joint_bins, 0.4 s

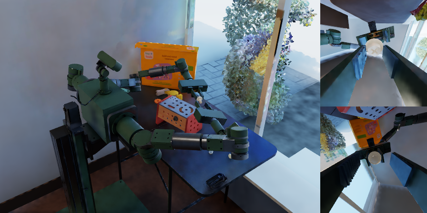R joints 20 37 -38 -106 52 -34 -121, 464 -201 288, 33 94 2, -89 31 33, 56. L joints 12 97 -33 -50 -139 66 -114, 485 -154 305, -39 -92 -1, 92 -39 -8, 30. Camera -584 -1270 1287, 48 67 -56, 81 -59 0

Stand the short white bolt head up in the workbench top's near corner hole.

134 127 125 128 126 127 133 167 126 127 127 127 127 129 126 0
